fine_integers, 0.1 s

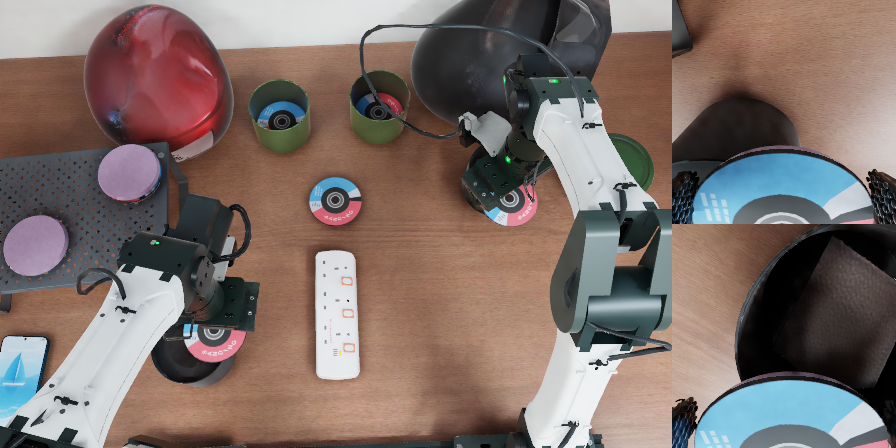R 404 -259 91, 0 0 -100, 52 -86 0, 87. L 219 187 104, 0 0 -100, -11 -99 0, 87. Camera 42 10 909, 36 0 -93, -4 -100 -1
40375,-25877,9076,30251,8419,41,8720,21850,18653,10428,31350,-1661,-70,8734

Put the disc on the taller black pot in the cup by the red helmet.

40437,-25880,9047,30271,8427,-63,7234,21863,18668,10427,31347,-1688,-66,7240
